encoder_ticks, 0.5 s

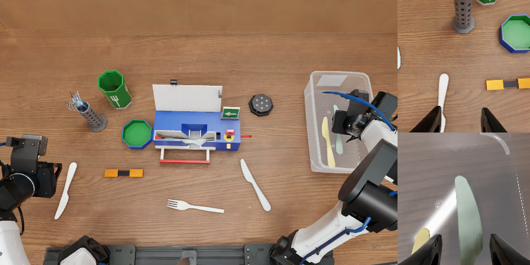R joints -34 114 71 -18 -13 -23, 403 -480 29, 50 -7 -86, -13 -99 0, 40. L joints 36 53 57 -65 22 35, 211 323 212, 56 -5 -82, -9 -100 1, 33. Camera 53 -32 861, 35 1 -94, -1 -100 -1
1663,3350,2851,1844,1896,1786,40,2459,2647,2702,1304,2300,2445,33

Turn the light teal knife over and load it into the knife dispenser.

1662,3375,2845,1868,1900,1787,39,2459,2647,2702,1304,2300,2445,33
